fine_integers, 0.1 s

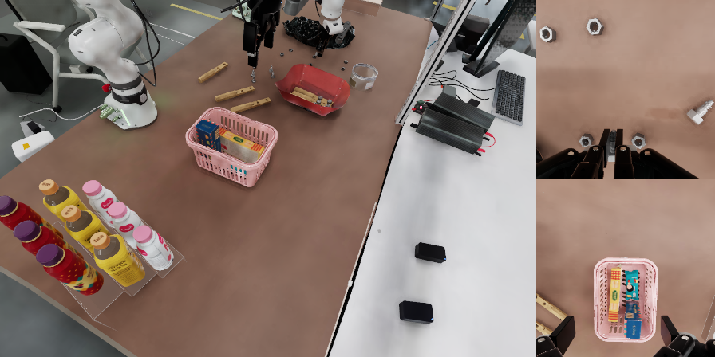R 557 -542 461, -1 0 -100, 6 -100 0, 91. L 515 236 70, -6 19 -98, -2 -98 -19, 10. Camera 847 -1137 852, -22 55 -80, 89 45 6
55690,-54154,46092,31395,976,-233,9058,51515,23631,7002,-29471,242,898,1021

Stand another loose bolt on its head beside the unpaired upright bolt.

55690,-54148,46094,31396,976,-232,9067,42881,20316,8367,-28451,-1911,-2499,0
